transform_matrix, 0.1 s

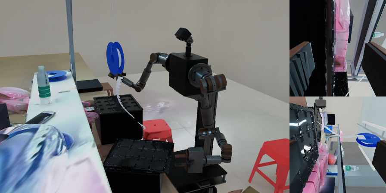R 383 -409 1160, 2 100 0, -2 0 100, 71. L 342 623 924, 95 -32 -1, 1 -1 100, 46. Camera 950 1734 1774, -32 -88 -34, -94 35 0
right matrix: -1.000 -0.017 0.025 0.383 0.025 0.000 1.000 -0.409 -0.017 1.000 0.000 1.160; gripper: 0.071
left matrix: 0.323 0.008 0.946 0.342 0.946 -0.005 -0.323 0.623 0.002 1.000 -0.010 0.924; gripper: 0.046

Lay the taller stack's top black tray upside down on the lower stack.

right matrix: -1.000 -0.014 0.025 0.383 0.025 -0.001 1.000 -0.414 -0.014 1.000 0.001 1.169; gripper: 0.072
left matrix: 0.324 0.009 0.946 0.336 0.946 -0.022 -0.324 0.625 0.018 1.000 -0.016 0.937
